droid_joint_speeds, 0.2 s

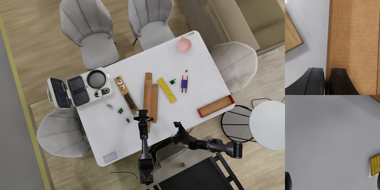R joints 58 81 -56 -32 51 -14, 242 -73 138, 50 11 -86, 87 -3 50, 82. L joints -20 116 -84 -7 40 11, 439 122 54, 33 -17 -93, -46 -89 0, 2. Camera 401 135 1497, 13 -5 -99, -42 -91 -1

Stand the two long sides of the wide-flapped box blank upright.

[0.00, -0.01, 0.00, 0.01, 0.00, -0.02, 0.00, 0.19, -0.21, 0.32, -0.23, 0.10, 0.82, 1.00]
